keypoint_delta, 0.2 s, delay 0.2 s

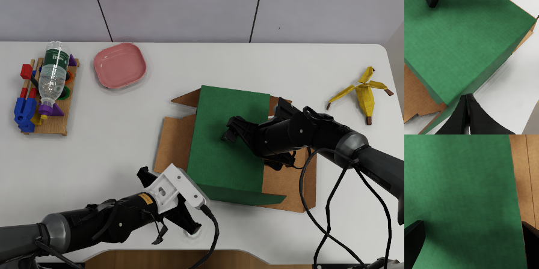R 100 746 288, -41 89 19, 81 45 -38, 92. L -18 739 189, 56 72 42, 67 -10 -73, 0. Camera 856, 1 92 39, 100 -1 0

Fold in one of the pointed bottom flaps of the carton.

R504517490509516478509497481 L454491537508514400518522406
